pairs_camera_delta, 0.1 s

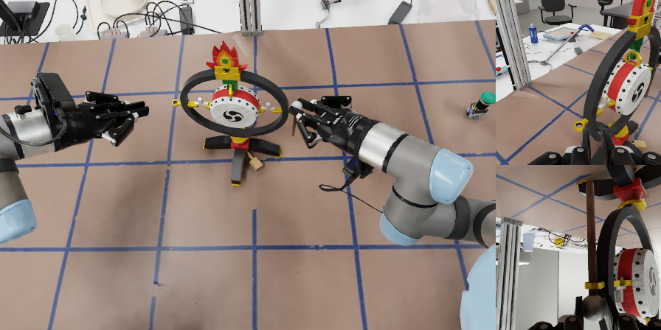R 108 -121 670, -65 -46 60, -70 67 -24, 23. L -217 -113 644, 74 -32 59, 59 72 -36, 15. Camera 806, -7 -40 -92

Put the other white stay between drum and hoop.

R: position x=+0 y=+2 z=+5 grip=-23 | L: position x=+0 y=+0 z=+0 grip=+1
